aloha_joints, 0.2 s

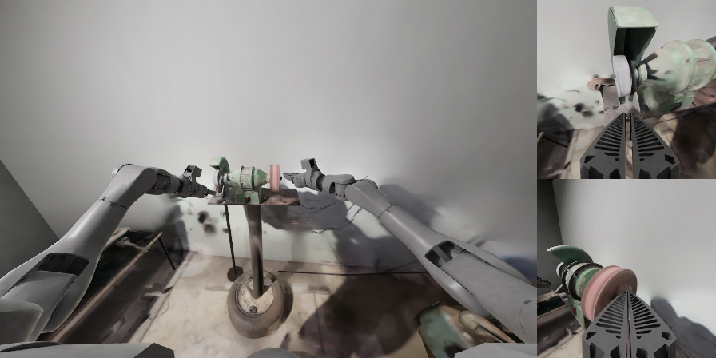R joints -33 -37 -31 -94 45 -29 8, 661 -63 168, 81 55 -20, 57 -82 5, 0. L joints 41 44 4 -100 -42 68 -11, 603 320 88, 78 -23 -58, -28 -96 0, 10. Base. Camera -111 23 490, 91 1 -41, 0 -100 0
[0.724, 0.763, 0.071, -1.742, -0.728, 1.183, -0.187, 0.08, -0.582, -0.652, -0.542, -1.639, 0.780, -0.502, 0.142, 0.00, 0.000, 0.000, 0.000]

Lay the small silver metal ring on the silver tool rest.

[0.708, 0.797, 0.121, -1.718, -0.801, 1.146, -0.142, 0.06, -0.567, -0.640, -0.561, -1.607, 0.754, -0.478, 0.156, 0.00, 0.000, 0.000, -0.001]
